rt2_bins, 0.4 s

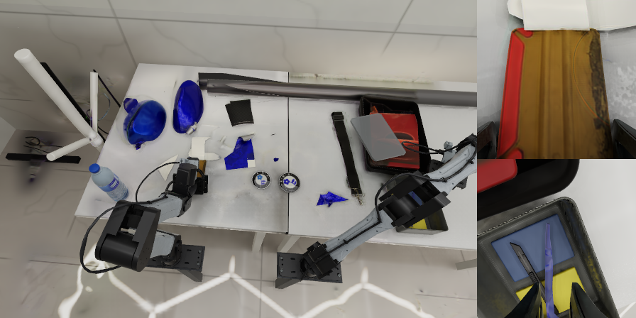R 280 -631 130, 9 -15 -98, -38 -92 10, 22. L 288 201 13, 70 2 -72, 3 -100 0, 79. Camera -137 0 931, 50 3 -87, 8 -100 0

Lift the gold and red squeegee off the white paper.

0 132 138 131 129 127 123 179 123 126 132 129 128 128 94
